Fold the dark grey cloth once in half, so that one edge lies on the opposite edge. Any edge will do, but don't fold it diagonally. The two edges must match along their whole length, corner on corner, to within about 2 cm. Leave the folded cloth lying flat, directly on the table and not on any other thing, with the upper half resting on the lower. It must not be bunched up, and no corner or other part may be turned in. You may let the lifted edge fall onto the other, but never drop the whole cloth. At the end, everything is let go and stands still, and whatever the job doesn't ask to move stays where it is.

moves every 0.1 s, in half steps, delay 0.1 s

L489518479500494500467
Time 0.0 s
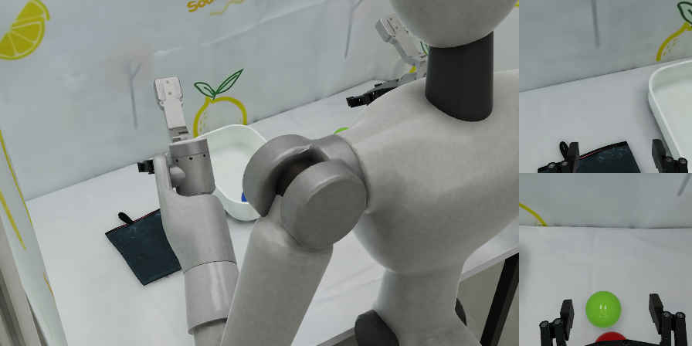C541 R556722568453556568581498558072e637714468 L459723516473557577595501532071e493714393

L478534456500490500467
L479538452500490500478
L478540454500490500495
L477544451500488500500e513482446
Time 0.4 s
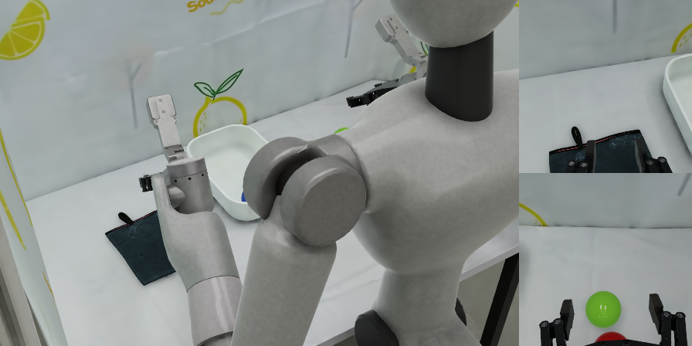C541 R556722568453556568581498558071e637714468 L455728509469556576593500538038e496713386

L480542454498490500500e509482453
L480546454498490500500
L478550454500488500500
L482548457498490500500
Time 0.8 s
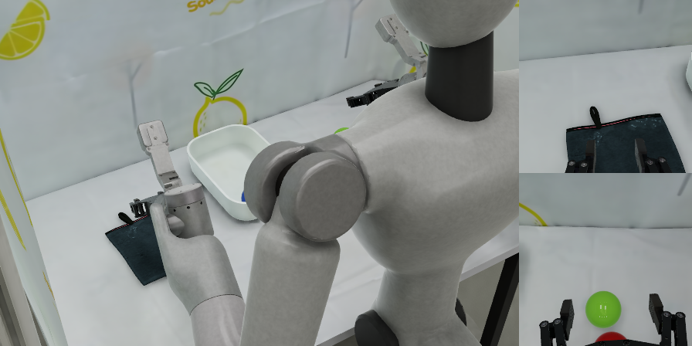C541 R556722568453556568581498558071e637714468 L451736501462556574589501545038e499710377

L485550459499490498500
L483550461500490498500
L487550462499490498500
L491530477
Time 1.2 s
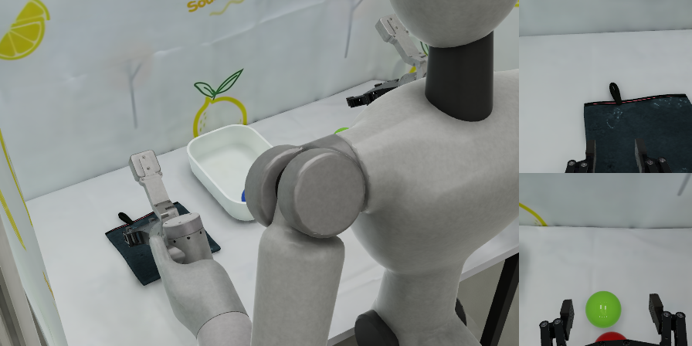C541 R556722568453556568581498558071e637714468 L447746493458556571586500551038e503708372

L494524484500496500500
L491524486500496500500
L494530484498494500500
L495522488
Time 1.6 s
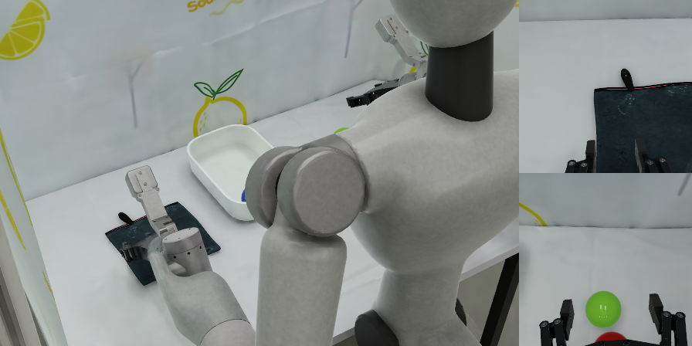C541 R556722568453556568581498558071e637714468 L445751489455556570584500554038e505707370

L498518489
L498516489500498500500
L498516491
L498516491500496500500
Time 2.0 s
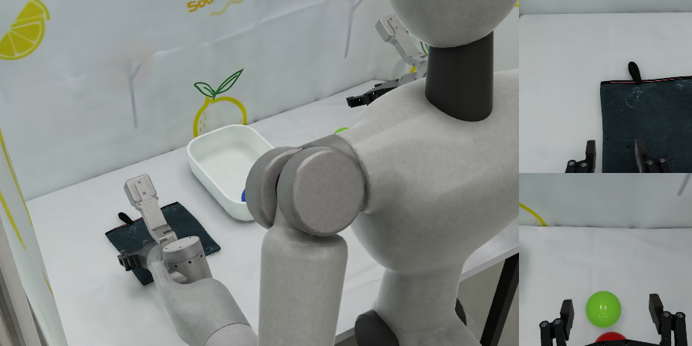C541 R556722568453556568581498558071e637714468 L444754488454556569583500555038e506707370

L498516491
L499512494
L501506496
hold
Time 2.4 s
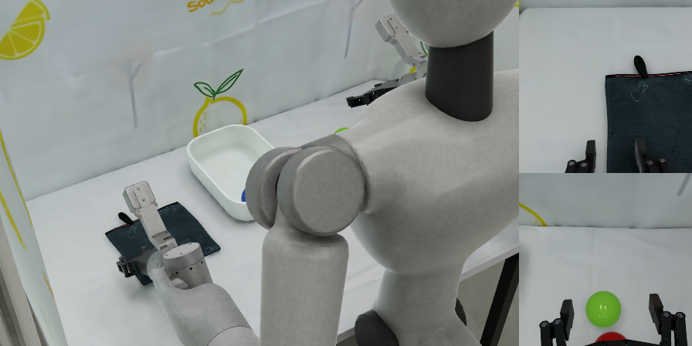C541 R556722568453556568581498558071e637714468 L444756486453556568582500557038e507707370

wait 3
L500506500
L498512500500498498500
L500510500
L500508502
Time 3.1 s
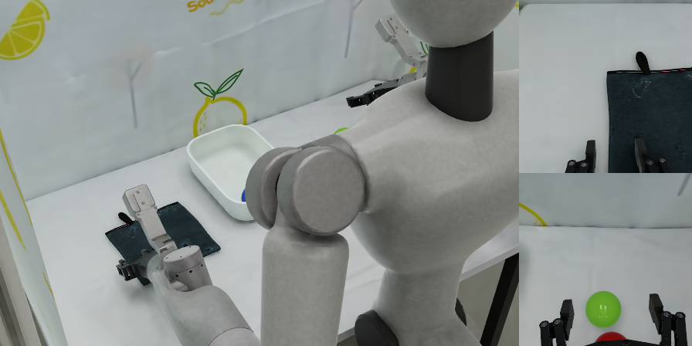C541 R556722568453556568581498558071e637714468 L444758486453556568582500557038e507707370

L498510501
L500508502
L501508502
L501510504
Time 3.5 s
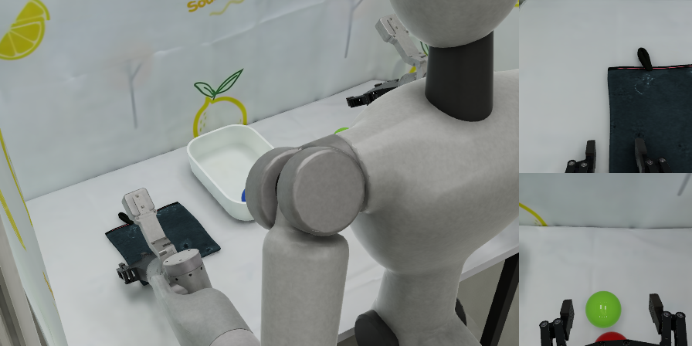C541 R556722568453556568581498558071e637714468 L443759486453556568582500558038e507707370

L500510502
L500512502
L502516500
L500500500
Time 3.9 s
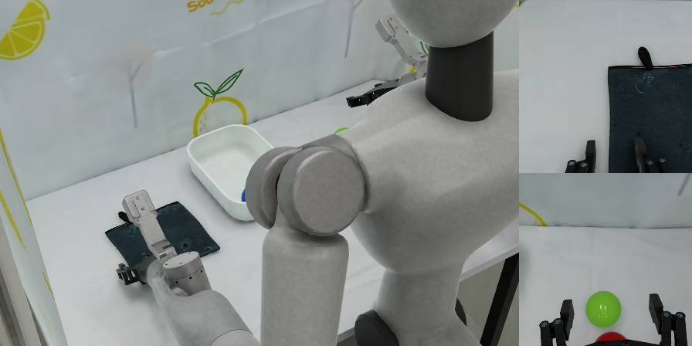C541 R556722568453556568581498558071e637714468 L443760486452555568582500557038e507707370

L500500500500500500500
hold
hold
L502506499500500500462
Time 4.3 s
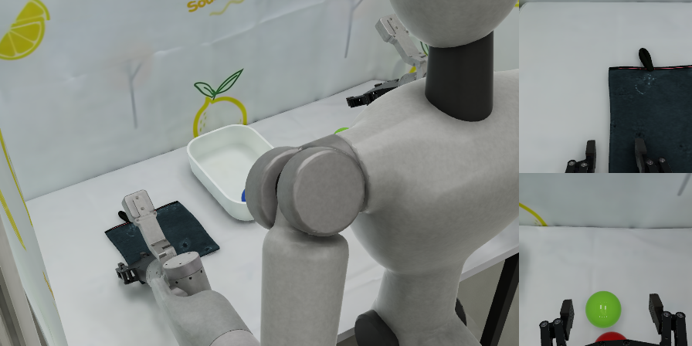C541 R556722568453556568581498558071e637714468 L443760486452555569582500558038e507708371

L502508499500500500462
L500508498498500500475
L502504499498500500492
L502504500498500500492
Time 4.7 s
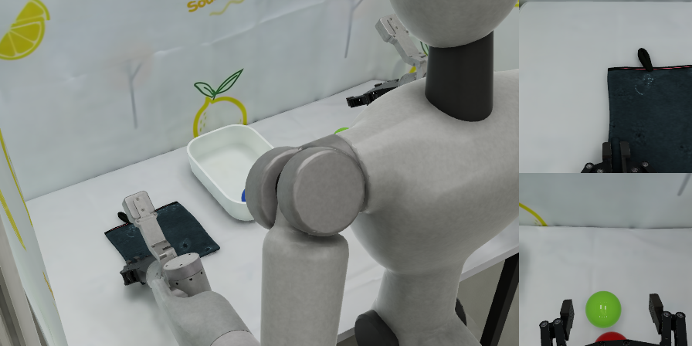C541 R556722568453556568581498558071e637714468 L443761486452555569582500558009e507708371

L502504500500500500492
hold
hold
hold
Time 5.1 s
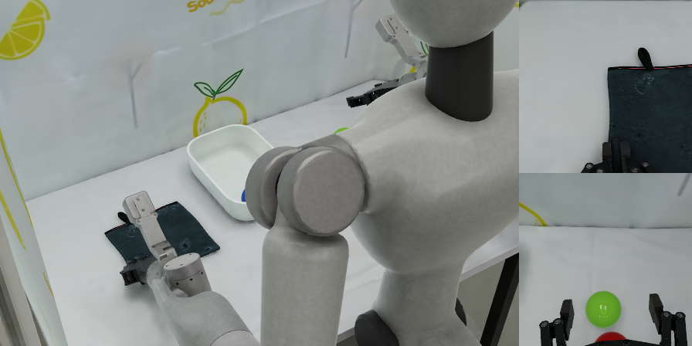C541 R556722568453556568581498558071e637714468 L443761486452555568582500558009e507708371

hold
L507480504492500506492
L513460507487502513492
L521440517484502523492
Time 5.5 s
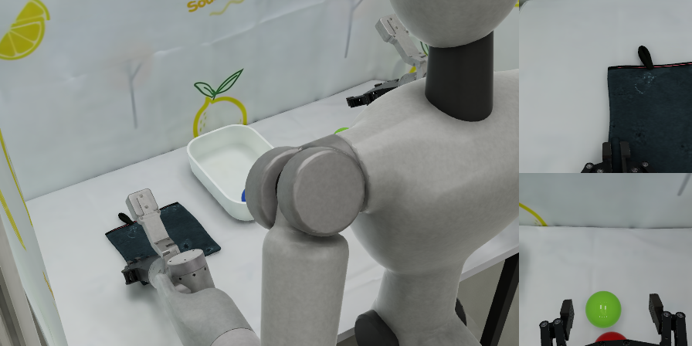C541 R556722568453556568581498558071e637714468 L444760486450557566582505557009e507708371

L521430524482500531492
L535432535484502531492
L542436541484502531492
L551450545485502529492
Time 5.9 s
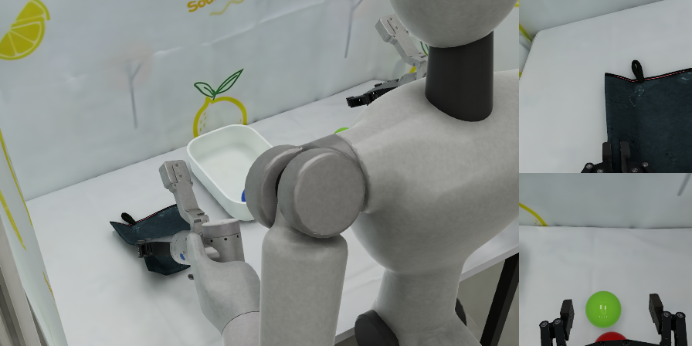C541 R556722568453556568581498558071e637714468 L449749489439555557578531554009e508710375

L556458550485502529492
L537476536491502519492
L537488536491500519492
L545494535483498527492
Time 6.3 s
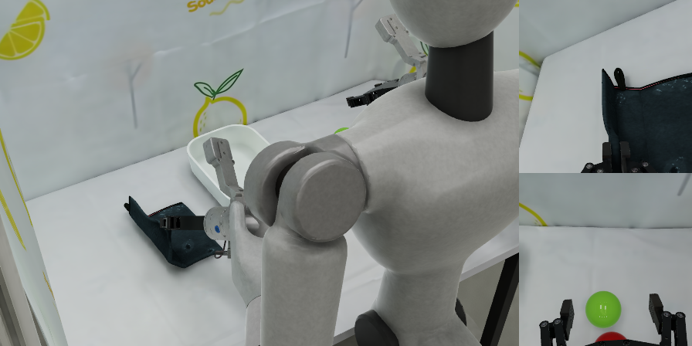C541 R556722568453556568581498558071e637714468 L459744496430549551571551549009e510714384

L541496535490502516492
L535504533496502509492
L534510531495500511492
L532508528
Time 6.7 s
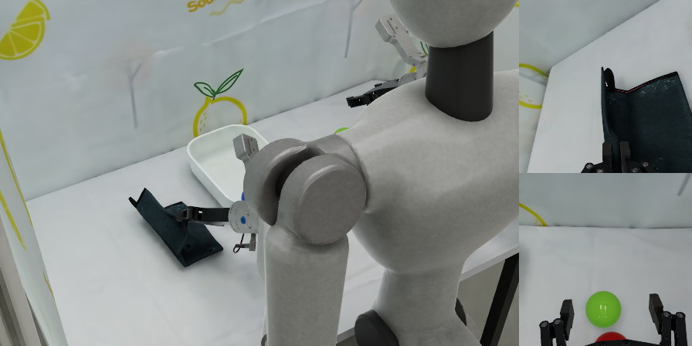C541 R556722568453556568581498558071e637714468 L467745502424545547564563544009e513717392

L520510519
L516512518
L518514519
L511510513
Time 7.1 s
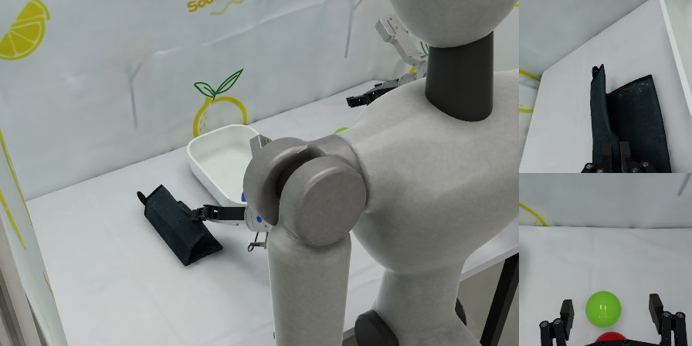C541 R556722568453556568581498558071e637714468 L472749506424544547564564543009e516718396

L506510508e487502511
L504506509e483502510
L502504509
L502504509
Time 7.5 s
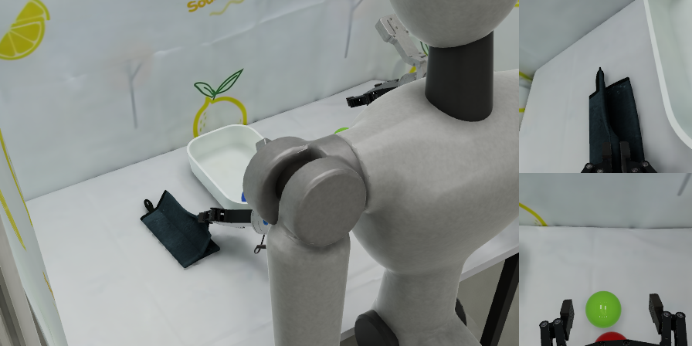C541 R556722568453556568581498558071e637714468 L475752507424544547564564543009e516719398

L502506507
L502504509
L501502506e486502509
L499496506e484502506
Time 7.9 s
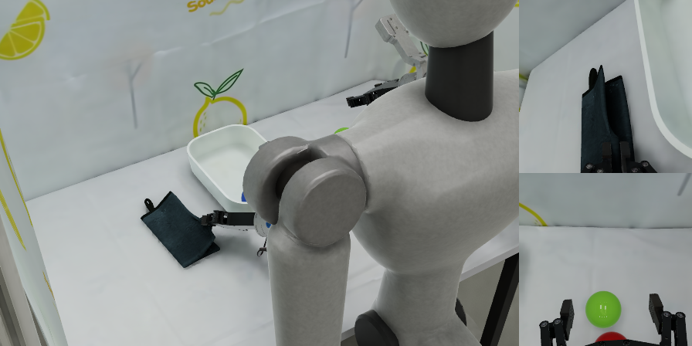C541 R556722568453556568581498558071e637714468 L476755508424545547564564543009e516719399

L493492504
L493494502
L493494502
L493494502
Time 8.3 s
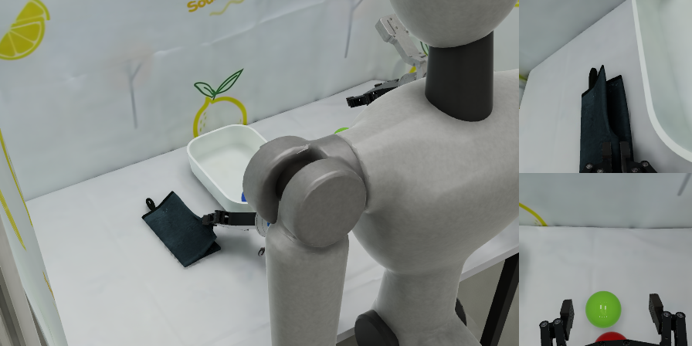C541 R556722568453556568581498558071e637714468 L477755509424544547564564543009e515719400

L496494501
L496496499
hold
hold
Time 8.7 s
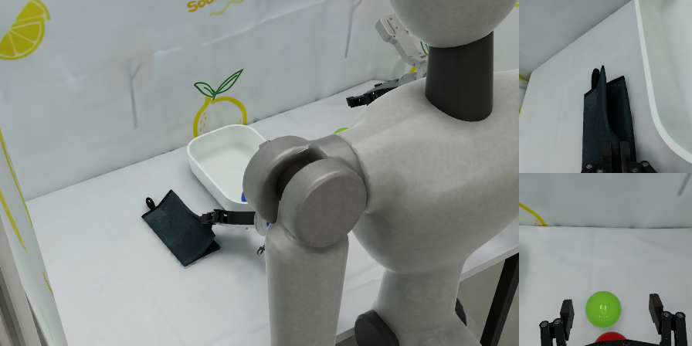C541 R556722568453556568581498558071e637714468 L476754509424544548564564543009e515719400

hold
hold
L500500500500500500520
L500500500500500500520
L500500500500500500516
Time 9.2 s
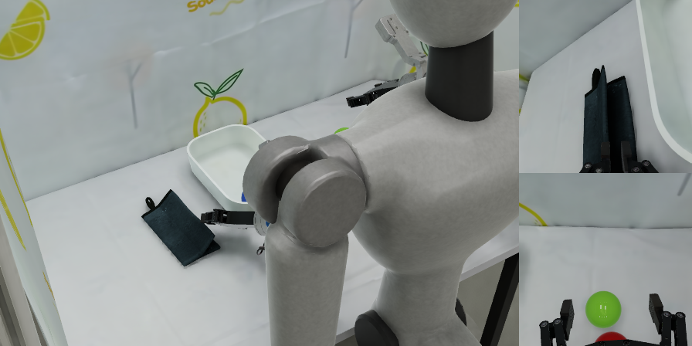C541 R556722568453556568581498558071e637714468 L476754509424544548563564544017e514719400

hold
hold
hold
hold
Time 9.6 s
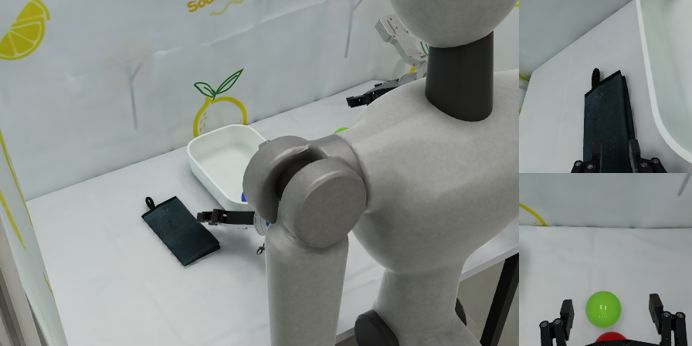C541 R556722568453556568581498558071e637714468 L476754509424544548563564544027e515719399

L514474475503496488523
L529446449506492477523
L526428444507492471515
L514422450507492469500
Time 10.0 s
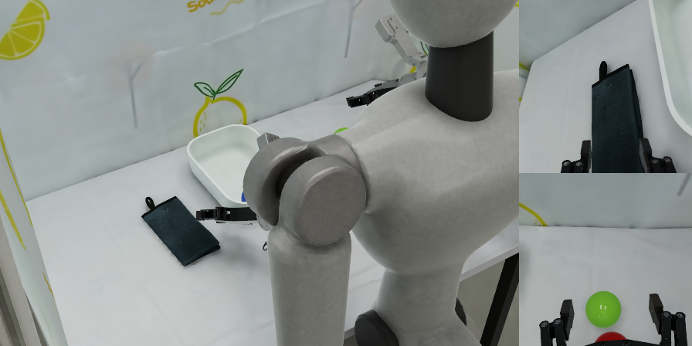C541 R556722568453556568581498558071e637714468 L479747503427550546568556547048e518718395

L505450472506494483500
L502486490503498495500e499500496
L502502499e492500500
hold
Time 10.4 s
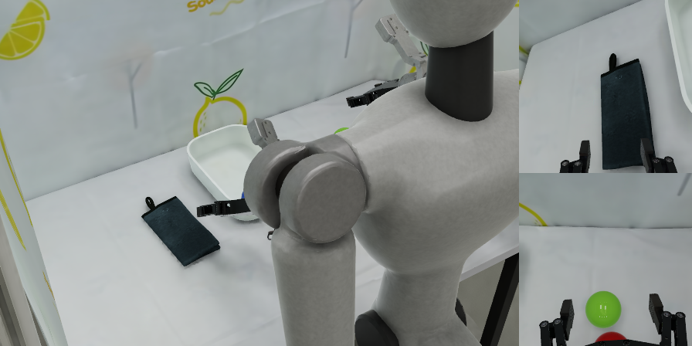C541 R556722568453556568581498558071e637714468 L480739498431556546572547551049e521717391

hold
hold
hold
hold
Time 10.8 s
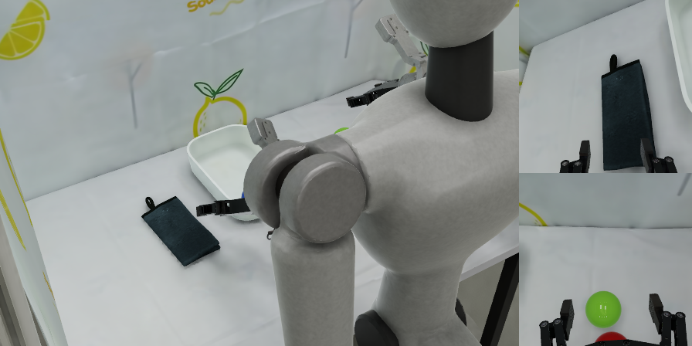C541 R556722568453556568581498558071e637714468 L480738498431556546572547551049e520717391

hold
hold
hold
hold
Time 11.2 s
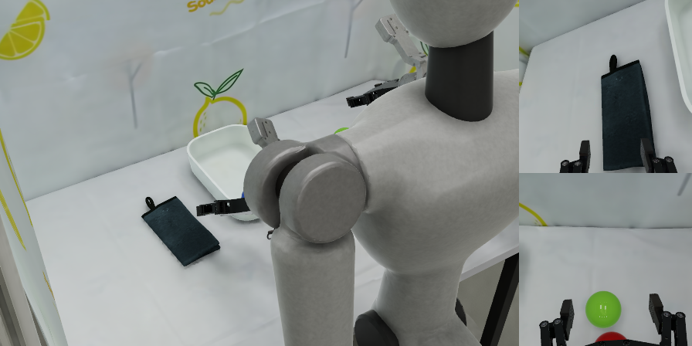C541 R556722568453556568581498558071e637714468 L480738498431556546572547551049e520717391

hold
hold
hold
hold
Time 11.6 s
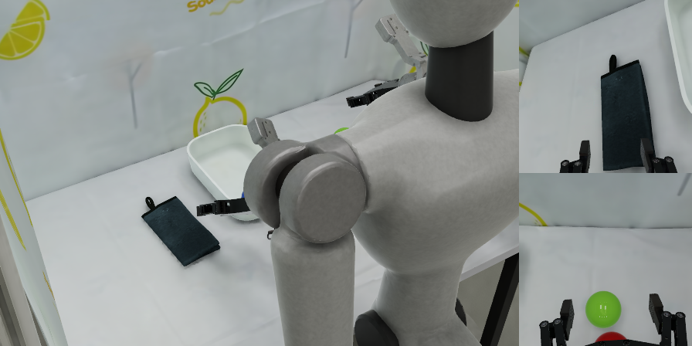C541 R556722568453556568581498558071e637714468 L480738498431556546572547551049e520717391

hold
hold
hold
hold
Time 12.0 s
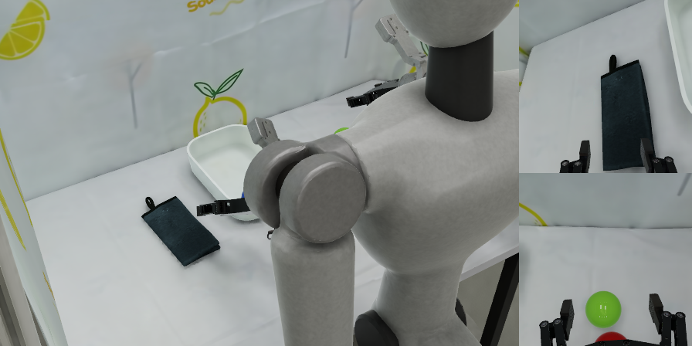C541 R556722568453556568581498558071e637714468 L480738498431556546572547551049e520717391

done
